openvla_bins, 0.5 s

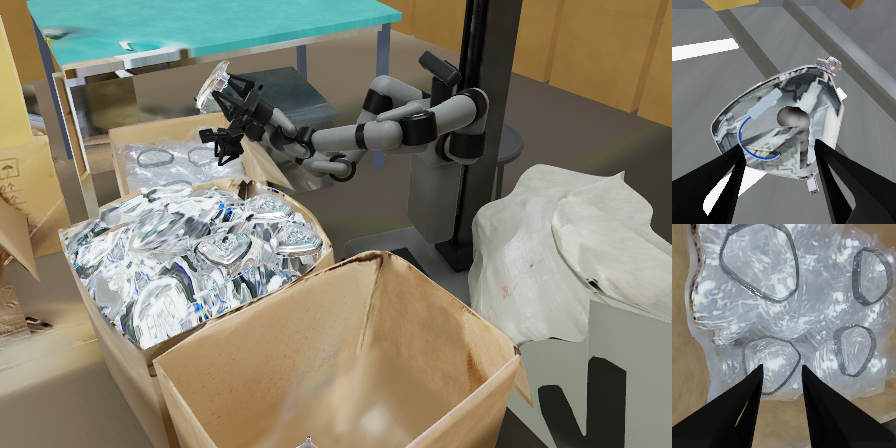R -386 -215 2165, -52 64 57, -38 -77 51, 39. L -272 -329 1557, -81 -50 -30, -23 74 -63, 67. Camera 1514, 0 -83 -56

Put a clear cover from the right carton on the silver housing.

141 131 143 132 143 126 114 128 128 128 128 128 128 76
